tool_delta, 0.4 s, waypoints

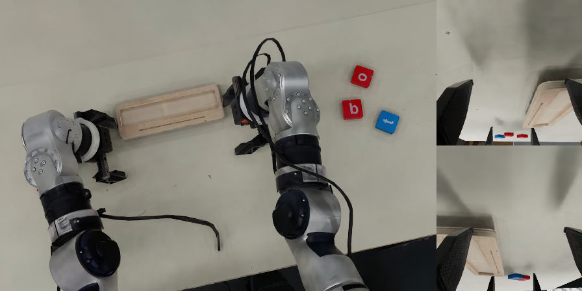R 23 984 277, -38 92 -10, 21 -3 -98, 82. L -164 985 237, 39 92 9, -23 0 97, 82. Camera 1013, 0 97 24, 100 0 0

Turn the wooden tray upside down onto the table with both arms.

R502500515501499500499 L500500516496500501499
